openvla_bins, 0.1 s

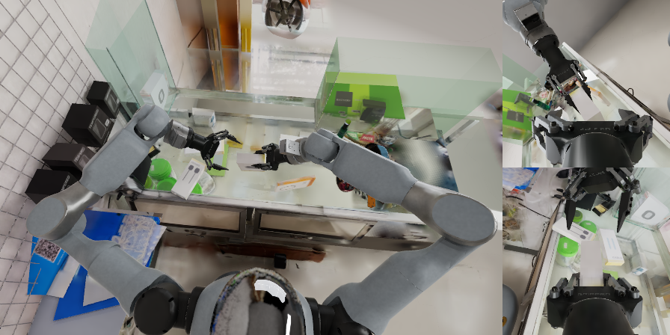R 8 -26 955, -66 10 74, 5 -98 18, 37. L -55 -36 906, 82 32 48, -46 86 21, 102. Camera 1038, 1 -44 -90

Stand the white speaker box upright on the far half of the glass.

128 129 124 134 126 116 0 128 128 128 128 128 128 255
